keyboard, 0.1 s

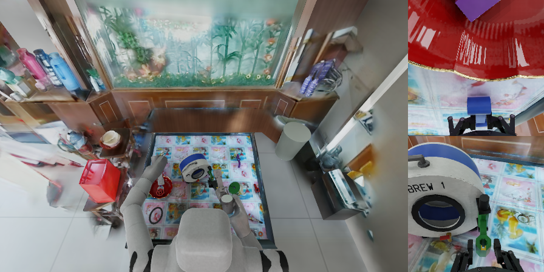R 66 1112 554, -26 50 83, 95 1 30, 33. L -313 1221 737, -10 87 49, -98 0 -20, 16. Camera 1237, 1 77 64, 100 -1 0

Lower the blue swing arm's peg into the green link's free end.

R> x1 L> r10 s1 x16
